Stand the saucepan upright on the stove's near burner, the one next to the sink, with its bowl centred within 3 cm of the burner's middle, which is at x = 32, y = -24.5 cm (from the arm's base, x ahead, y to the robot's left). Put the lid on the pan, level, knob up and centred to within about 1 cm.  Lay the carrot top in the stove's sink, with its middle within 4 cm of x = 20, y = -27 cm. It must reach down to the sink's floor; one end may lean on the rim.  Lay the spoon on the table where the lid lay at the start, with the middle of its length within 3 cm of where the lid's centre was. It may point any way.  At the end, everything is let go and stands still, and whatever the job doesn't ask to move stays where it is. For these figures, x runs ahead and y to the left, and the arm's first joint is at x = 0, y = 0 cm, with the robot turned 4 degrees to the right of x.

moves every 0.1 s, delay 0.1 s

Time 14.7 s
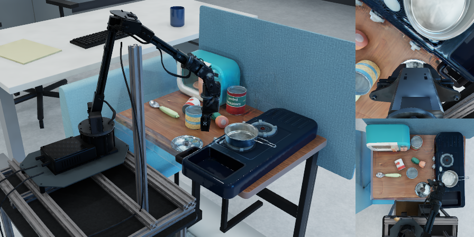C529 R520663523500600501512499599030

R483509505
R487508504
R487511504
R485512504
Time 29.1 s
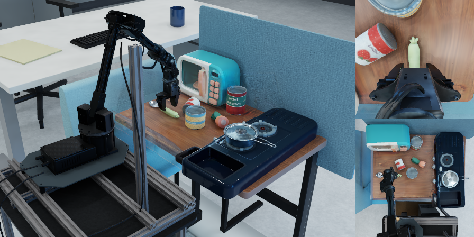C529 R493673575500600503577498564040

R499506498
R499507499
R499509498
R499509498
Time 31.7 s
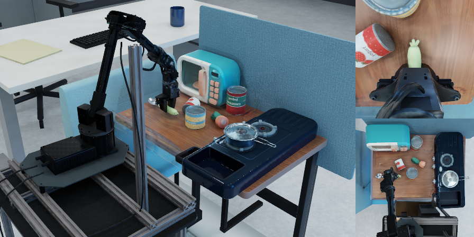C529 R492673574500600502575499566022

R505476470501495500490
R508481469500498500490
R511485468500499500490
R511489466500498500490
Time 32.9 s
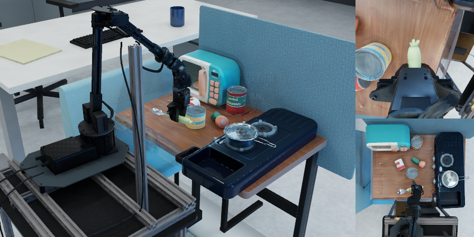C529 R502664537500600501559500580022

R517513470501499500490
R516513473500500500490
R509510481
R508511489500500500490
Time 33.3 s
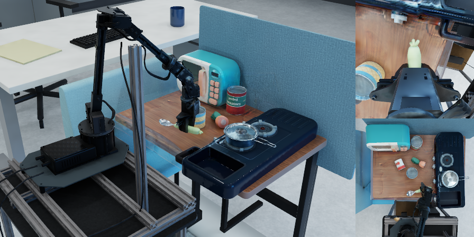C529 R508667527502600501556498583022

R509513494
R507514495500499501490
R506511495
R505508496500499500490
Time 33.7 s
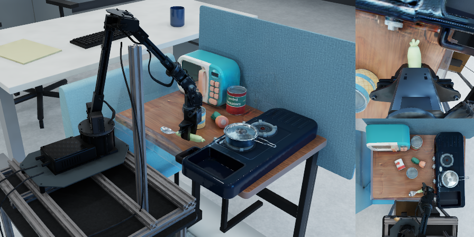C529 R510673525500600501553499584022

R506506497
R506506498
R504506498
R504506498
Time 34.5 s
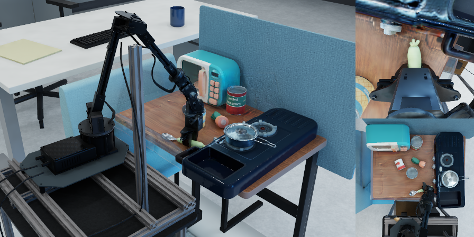C529 R511677524501600500552499585022

R503500498
R503500498
R503499499
hold
hold
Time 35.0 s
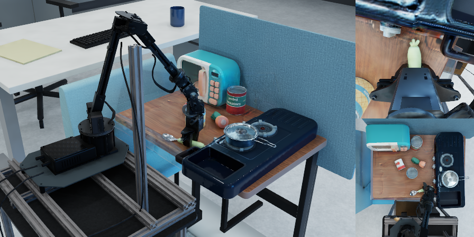C529 R511677524501600501553499585022

hold
R500500500500500500514
R500500500500500500512
R500500500500500500510
hold
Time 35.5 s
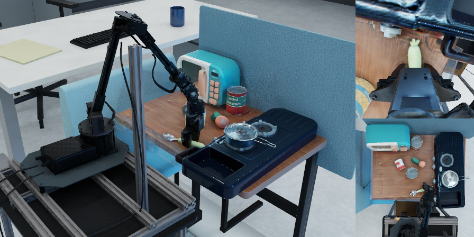C529 R511677524501600501553499585032

hold
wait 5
R499490500500500501520
R500480500500500500520
R505473505497506500512
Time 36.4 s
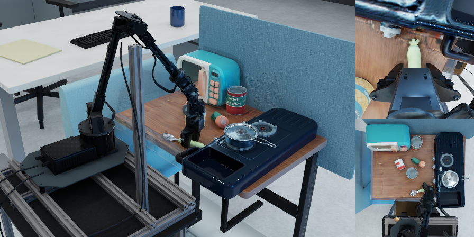C529 R511677523499600500553500585045

R512469511494511498500
R519474519492510497500
R521479527493508498500
R518485526495505499500
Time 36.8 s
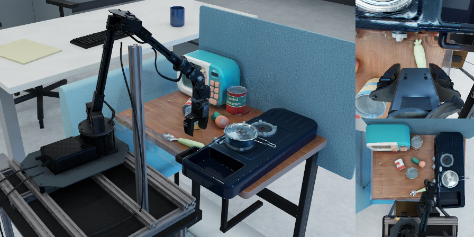C529 R517666527500600493566505575051

R517491525494505500500
R519494527493507501500
R521494529494507500500
R521498530494507500500
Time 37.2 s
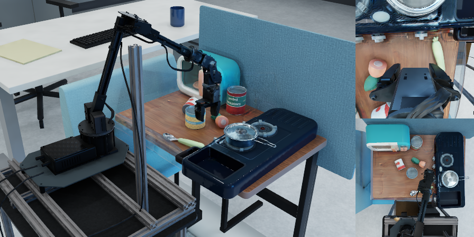C529 R525661537500599487575509566051

R521500529493507500500
R519502526493506500500
R509502517496503500500
R507504514496504501500
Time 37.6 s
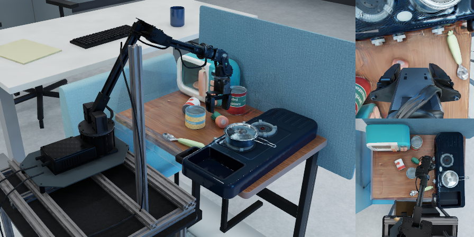C529 R533660546498598479581513557051

R508504513495506501500
R509506514495505500500
R505506513495504500500
R503504510497502500500
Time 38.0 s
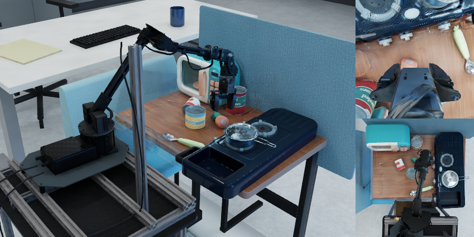C529 R537662551496597475585517549051

R502504507497503500500
R500506505496504500500
R500506505495504500500
R500507505495504501500
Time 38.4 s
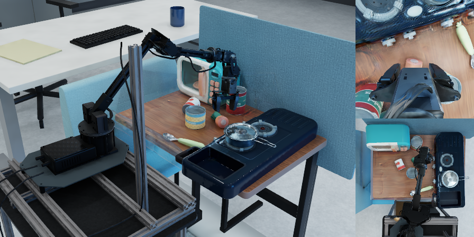C529 R539664552495596472588518544051

R500506507496504500500
R499504505497503500500
R498502503
R498499503
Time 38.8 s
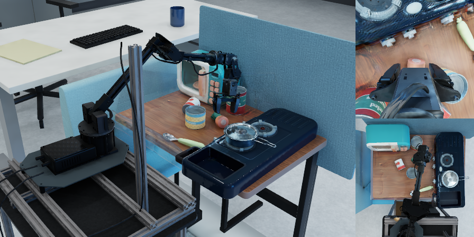C529 R539666553492595468590520538051

R498499503
R498499503
R499500502
hold
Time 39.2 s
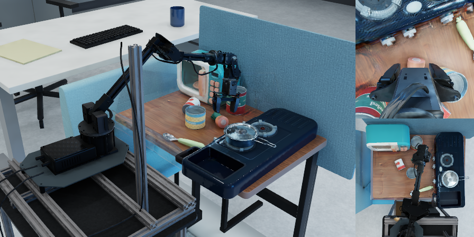C529 R539666554492594468590520538051

hold
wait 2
R497507499
R496513499
R497510499
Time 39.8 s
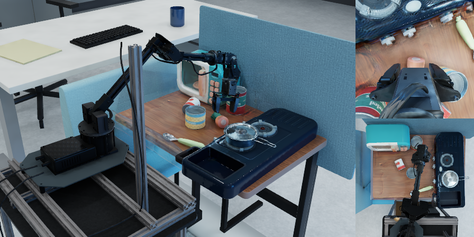C529 R539666554492594468590520538051

R497511499
R497513498
R497512498
R498509499
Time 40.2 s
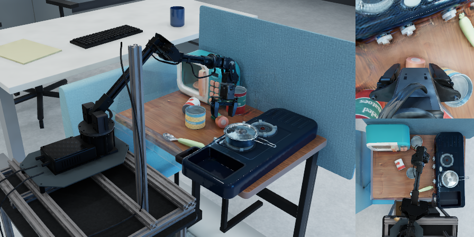C529 R538670554492594468590520538051

R499507499
R499509499
R498510499
R498510499
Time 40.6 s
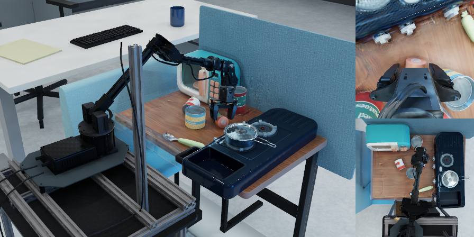C529 R537673554493594468590520538051

R498509499
R499506499
R500504499
R500503499
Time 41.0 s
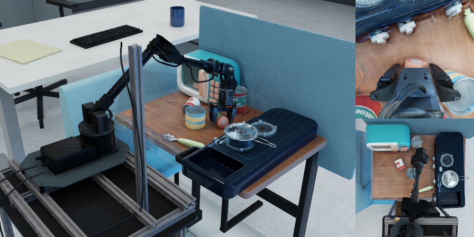C529 R537675553492594467590521538051

R500502499
R500502499
R500502499
hold
hold
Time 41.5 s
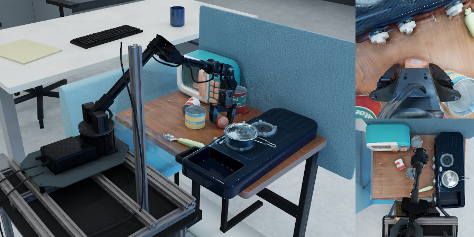C529 R537675553492594467590520538051

hold
hold
R500500500500500500460
R500500500500500500460
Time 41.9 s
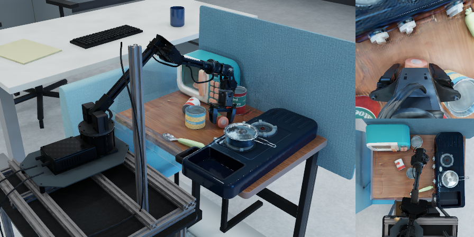C529 R537675553492594468590520538045

R500500500500500500462
R500500500500500500466
R500500500500500500466
R500500500500500500466
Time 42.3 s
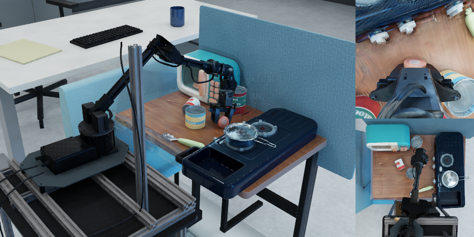C529 R537675553492594468590520538035

R500491500
R500482500
R499472496501497499490
R496465492502494498490
R495456483503493496490
R495453474503493495490
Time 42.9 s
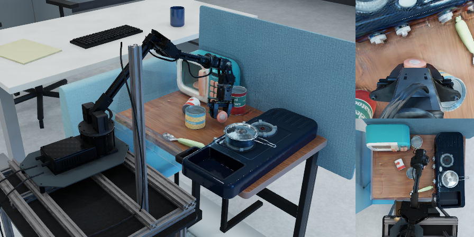C529 R535668551494594467588521543035

R496462468503495496490
R498471465503497496490
R497477464502497497490
R497480463502497497490
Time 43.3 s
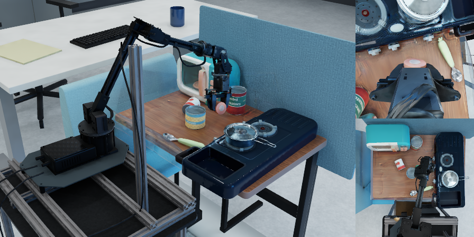C529 R532656540500595469584516552035

R497483462502497497490
R497486461502497497490
R498489460502497497490
R498491460502497497490
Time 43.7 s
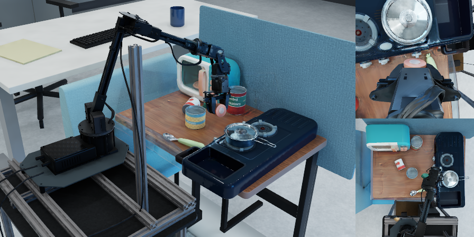C529 R531652527505596472580513558035

R498493459502498496490
R498496459502498497490
R498497459502497497490
R498499458502498497490
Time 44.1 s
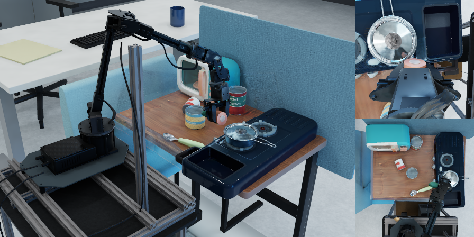C529 R530651512510596474577509564035

R498501459502498497490
R499504460502498497490
R498506461502498497490
R499509462502498497490
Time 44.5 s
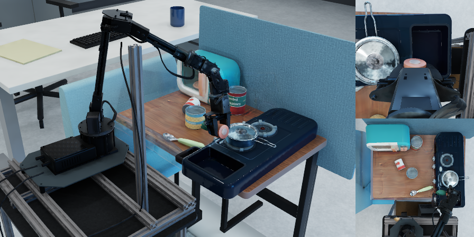C529 R530653497515596476572506569035

R499513462502498497490
R500514466502499498490
R501520475502498498490
R503525485503497498490
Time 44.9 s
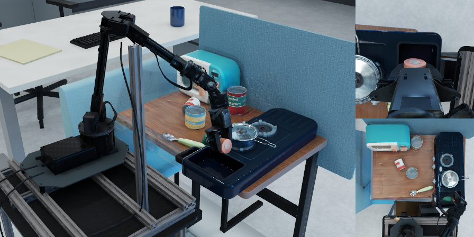C529 R532656484522595478567501574035

R502523491503498500490
R501518495
R499516497
R499514499
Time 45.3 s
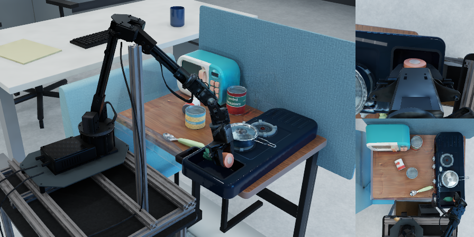C529 R533665481524595481564499577035

R498509499
R499507499
R500507498
R499508498
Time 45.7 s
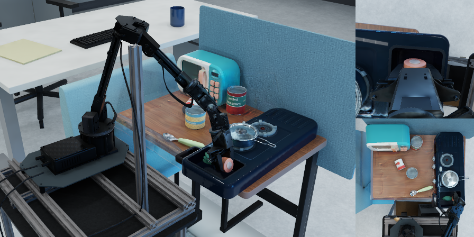C529 R533668481524595482565498576035

R499508498
R499508498
R500508498
R500504498
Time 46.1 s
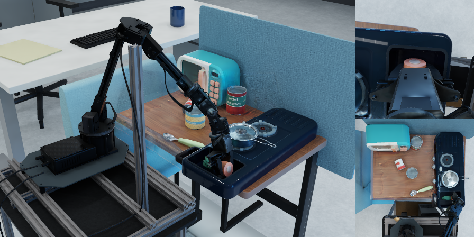C529 R533672481524595482565498576035

R499502499
hold
R500499498
hold
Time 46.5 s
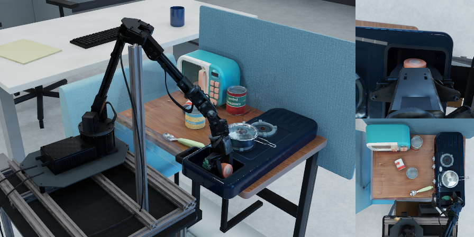C529 R532673481523596482565498576035

hold
R500499499500501499514
R500500499500501499513
R500500499500500500511
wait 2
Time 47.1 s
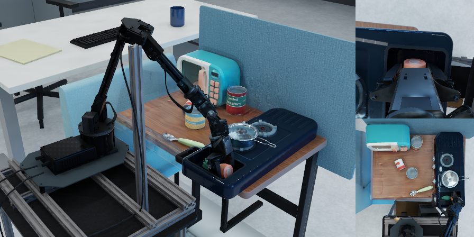C529 R533673481524595482565498576046

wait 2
R499492500
R498484501
R498472502
R498462504
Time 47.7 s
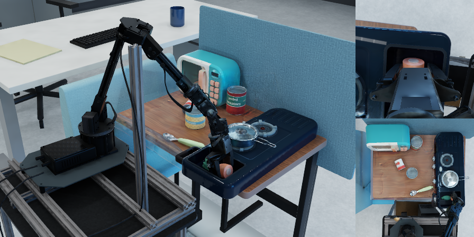C529 R532670481522596482564500576046

R500458504
R500458504
R501466504
R502473504
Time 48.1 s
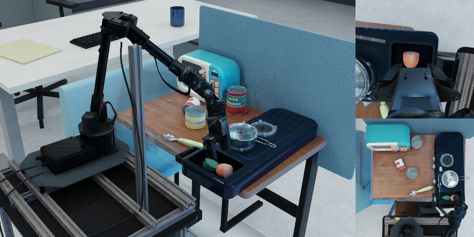C529 R529657482521596481565501576046

R501486503
R502492503
R502496502
R502496502
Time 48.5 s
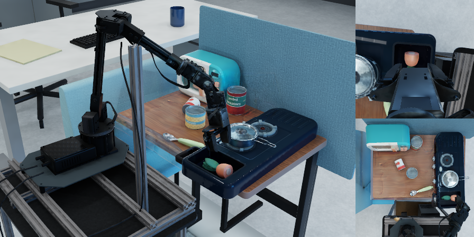C529 R529653482521596481565500576046

R502496502
R502496503
R501497502
hold
hold
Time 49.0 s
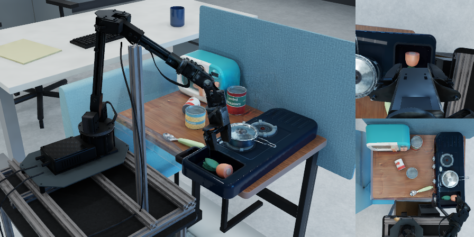C529 R529652482522596481566500576046

hold
hold
hold
hold
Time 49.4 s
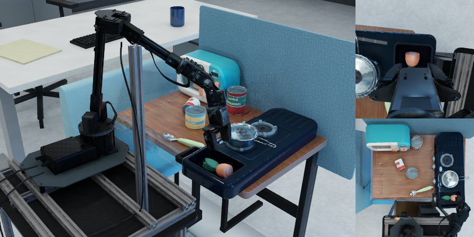C529 R529652482522596481566499576046

hold
hold
hold
hold
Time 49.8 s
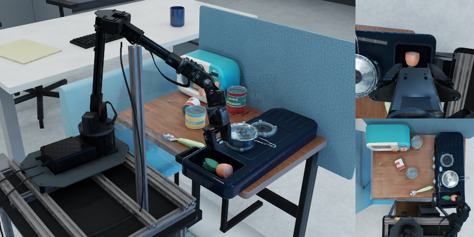C529 R529652482522596481566499576046

hold
hold
hold
hold
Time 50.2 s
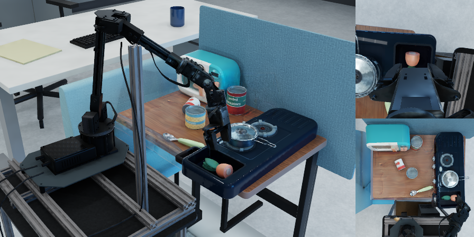C529 R529652482522596481565499576046

done
